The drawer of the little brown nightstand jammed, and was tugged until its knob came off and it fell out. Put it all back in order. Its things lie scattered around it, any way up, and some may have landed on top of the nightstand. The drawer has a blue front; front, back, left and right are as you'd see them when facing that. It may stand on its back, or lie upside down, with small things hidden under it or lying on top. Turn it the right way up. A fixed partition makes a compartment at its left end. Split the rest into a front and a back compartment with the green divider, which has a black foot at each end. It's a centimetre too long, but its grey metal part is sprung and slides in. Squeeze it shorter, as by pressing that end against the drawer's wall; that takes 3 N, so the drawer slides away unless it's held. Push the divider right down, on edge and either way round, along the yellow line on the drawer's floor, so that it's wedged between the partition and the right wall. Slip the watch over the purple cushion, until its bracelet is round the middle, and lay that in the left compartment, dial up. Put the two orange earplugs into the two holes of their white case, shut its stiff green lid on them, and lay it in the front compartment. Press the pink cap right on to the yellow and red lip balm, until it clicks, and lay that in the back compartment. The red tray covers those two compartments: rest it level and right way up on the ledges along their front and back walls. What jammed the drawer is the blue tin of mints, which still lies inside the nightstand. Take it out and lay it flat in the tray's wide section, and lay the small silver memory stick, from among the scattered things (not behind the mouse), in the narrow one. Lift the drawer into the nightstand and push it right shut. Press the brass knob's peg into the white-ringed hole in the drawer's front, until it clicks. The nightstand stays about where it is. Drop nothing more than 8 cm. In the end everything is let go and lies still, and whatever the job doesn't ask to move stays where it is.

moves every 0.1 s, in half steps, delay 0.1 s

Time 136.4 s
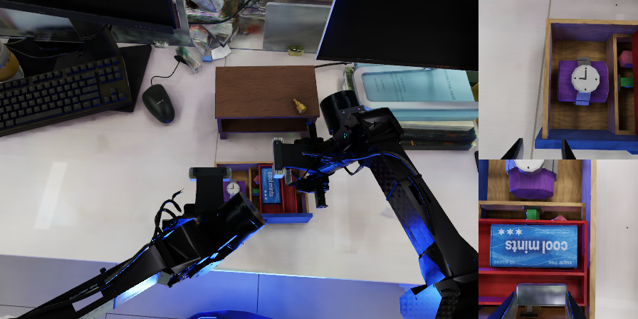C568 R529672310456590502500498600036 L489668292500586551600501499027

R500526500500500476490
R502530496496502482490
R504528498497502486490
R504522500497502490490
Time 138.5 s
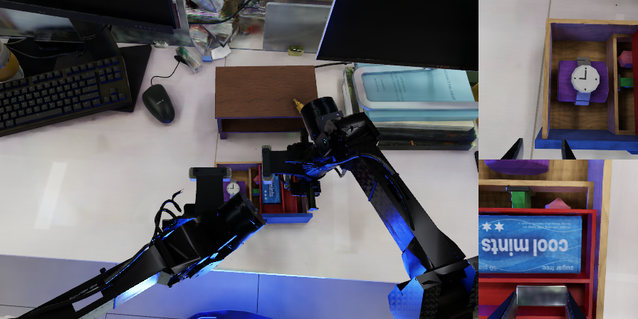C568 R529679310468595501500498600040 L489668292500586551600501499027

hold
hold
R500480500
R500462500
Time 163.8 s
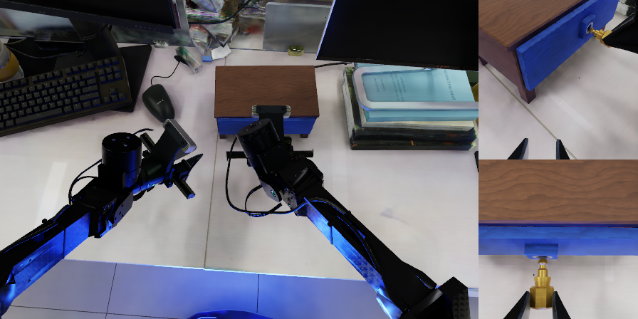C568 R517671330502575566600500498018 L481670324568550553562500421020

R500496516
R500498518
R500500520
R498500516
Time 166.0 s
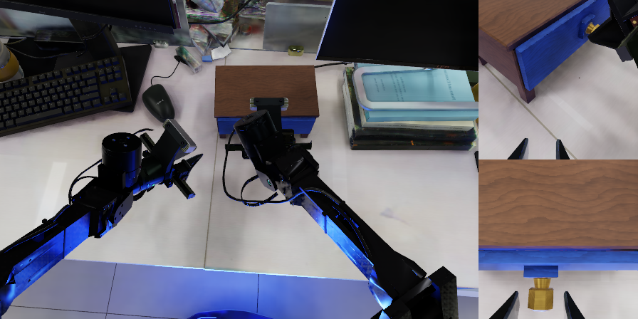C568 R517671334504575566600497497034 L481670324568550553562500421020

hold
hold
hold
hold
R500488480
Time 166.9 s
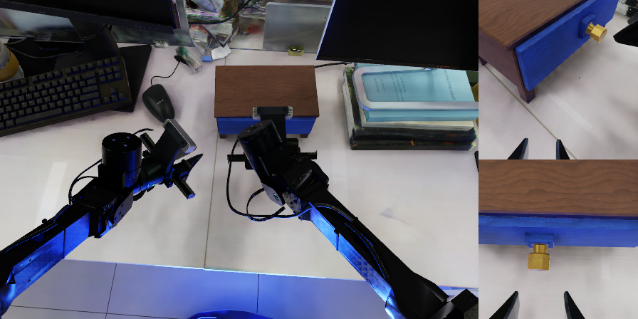C568 R520666322502576565600498499034 L481670324568550553562500421020

R532478441
R519494470
R507500489
hold
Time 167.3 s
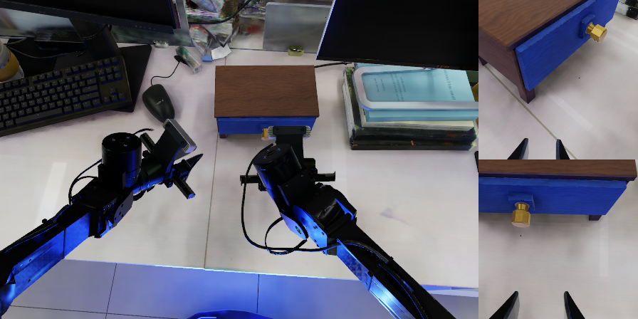C568 R524663314502576565600498499034 L481670324568550553562500421020

hold
hold
hold
hold
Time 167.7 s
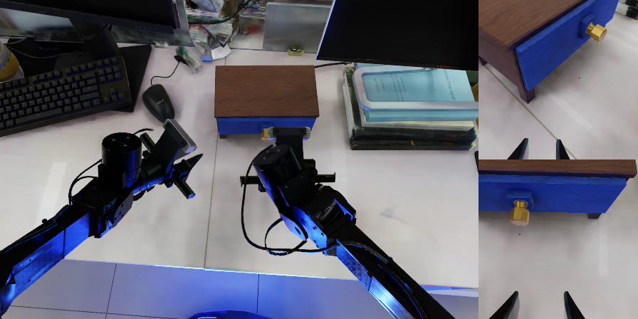C568 R524663314503576565600498498034 L481670324568550553562500421020

hold
hold
hold
hold
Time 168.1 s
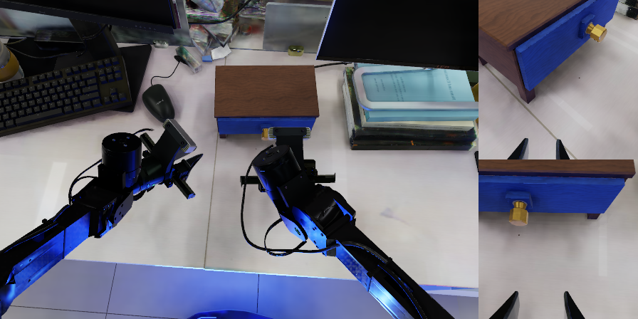C568 R524663314503575566600498498034 L481670324568550553562500421020

hold
hold
hold
hold
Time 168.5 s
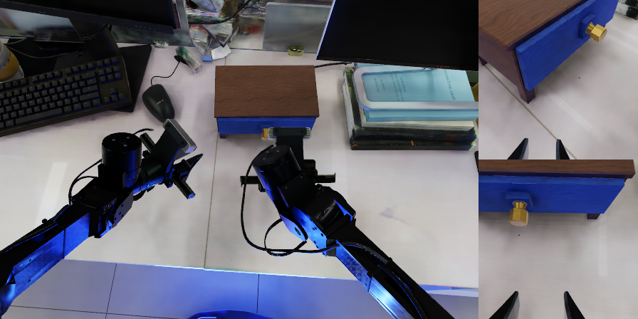C568 R524663314503575566600498498034 L481670324568550553562500421020

hold
hold
hold
hold
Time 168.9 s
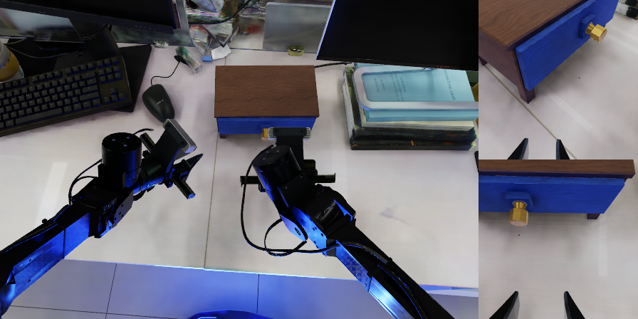C568 R524663314503575566600498498034 L481670324568550553562500421020

done
